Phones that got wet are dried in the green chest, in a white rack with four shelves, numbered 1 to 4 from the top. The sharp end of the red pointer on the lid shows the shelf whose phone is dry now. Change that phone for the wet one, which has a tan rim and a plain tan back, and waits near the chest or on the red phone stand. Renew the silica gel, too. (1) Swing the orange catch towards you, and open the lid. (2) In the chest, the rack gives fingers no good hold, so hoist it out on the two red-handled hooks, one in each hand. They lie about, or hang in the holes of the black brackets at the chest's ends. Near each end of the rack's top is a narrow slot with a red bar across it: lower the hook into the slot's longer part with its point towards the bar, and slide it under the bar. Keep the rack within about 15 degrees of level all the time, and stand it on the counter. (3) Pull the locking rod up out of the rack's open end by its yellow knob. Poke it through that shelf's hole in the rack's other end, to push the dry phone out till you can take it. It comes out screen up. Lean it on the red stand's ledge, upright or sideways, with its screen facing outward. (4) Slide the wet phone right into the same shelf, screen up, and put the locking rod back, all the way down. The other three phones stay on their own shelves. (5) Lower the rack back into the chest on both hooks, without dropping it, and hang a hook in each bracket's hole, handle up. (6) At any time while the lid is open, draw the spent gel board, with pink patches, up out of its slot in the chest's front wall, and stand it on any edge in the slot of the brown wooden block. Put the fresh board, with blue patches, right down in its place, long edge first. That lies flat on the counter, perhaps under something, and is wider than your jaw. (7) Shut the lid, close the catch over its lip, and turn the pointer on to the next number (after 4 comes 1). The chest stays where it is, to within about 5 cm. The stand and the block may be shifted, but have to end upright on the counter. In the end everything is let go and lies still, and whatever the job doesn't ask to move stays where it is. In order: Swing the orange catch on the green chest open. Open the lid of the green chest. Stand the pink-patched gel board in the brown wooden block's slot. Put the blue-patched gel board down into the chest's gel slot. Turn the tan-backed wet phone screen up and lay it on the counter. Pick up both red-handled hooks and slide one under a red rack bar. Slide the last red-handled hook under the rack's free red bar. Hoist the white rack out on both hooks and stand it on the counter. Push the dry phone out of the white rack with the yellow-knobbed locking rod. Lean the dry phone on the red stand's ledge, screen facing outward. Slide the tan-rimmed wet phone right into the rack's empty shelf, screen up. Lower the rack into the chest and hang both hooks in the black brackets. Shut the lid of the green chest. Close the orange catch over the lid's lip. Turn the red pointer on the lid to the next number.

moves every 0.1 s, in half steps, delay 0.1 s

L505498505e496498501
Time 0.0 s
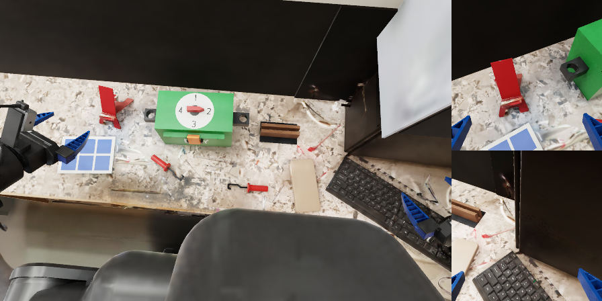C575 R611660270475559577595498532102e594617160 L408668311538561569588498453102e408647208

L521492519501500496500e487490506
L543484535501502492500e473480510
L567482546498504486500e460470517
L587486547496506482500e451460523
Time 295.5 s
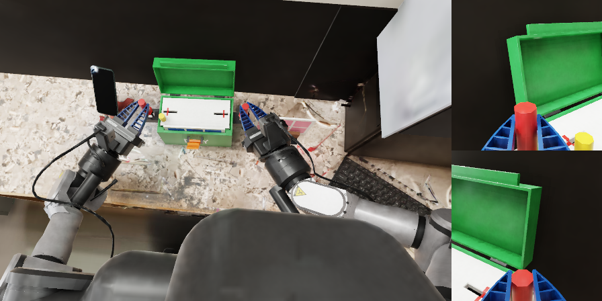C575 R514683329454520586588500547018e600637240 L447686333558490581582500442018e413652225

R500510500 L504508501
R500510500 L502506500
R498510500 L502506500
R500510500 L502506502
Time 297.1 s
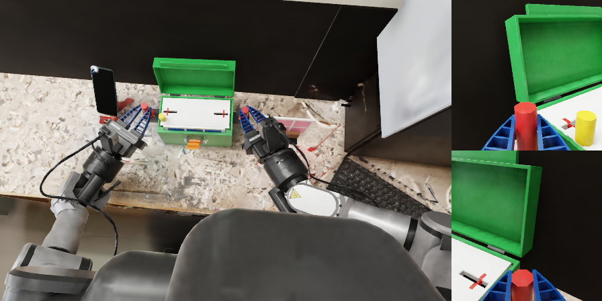C575 R515688329454520587588500547018e598639239 L447692333558490581582500442018e416653230

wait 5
R500500500502502500514 L500500500500500500515
R500500500502502500514 L500500500500500500515
R500500500500500500512 L500500500500500500513
hold
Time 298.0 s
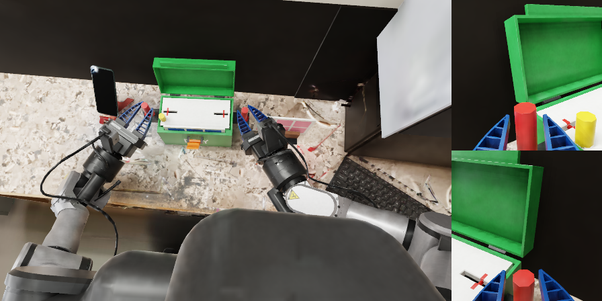C575 R514689329454519587588499547030e597640238 L448692333558490581581500442031e416653230

hold
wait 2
R501498496 L494500489498500498500
R505496491 L489502479
R508498487 L480504472496498499500
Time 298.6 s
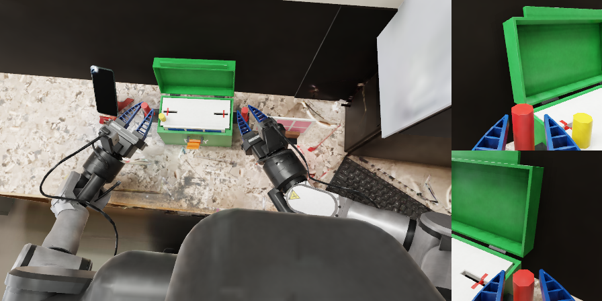C575 R514688329454519587588500547030e598640238 L448692332558490581581500442032e416653229

R508498487 L480502472496498497500
R508498487 L478502473496498497500
R507498489 L481504476496500497500
R508500487 L494498483484500488500
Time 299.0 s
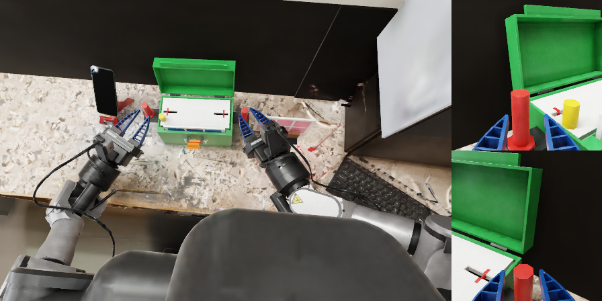C575 R516688326454519587588500547030e599639237 L445693327558491581581496442032e413652223

R508498487 L504494487475500481500
R508498487 L514492486473500477500
R508498487 L515494490471500478500
R508498487 L517494490471500478500
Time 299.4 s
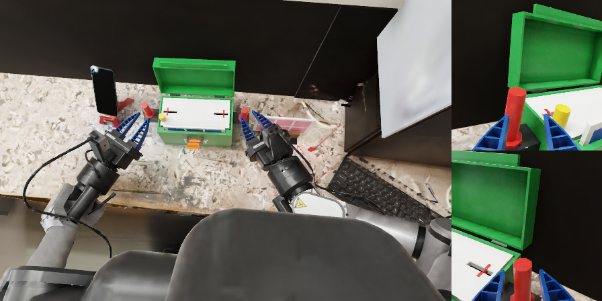C575 R517687324454519587588500547030e601638235 L446691325557497582579475445032e410650218

R508498487 L517494490471500478500
R508498487500500500505 L519494489471502476500
R508498485500500500505 L517492490471502476500
R508498487500502500507 L515492492471500480500
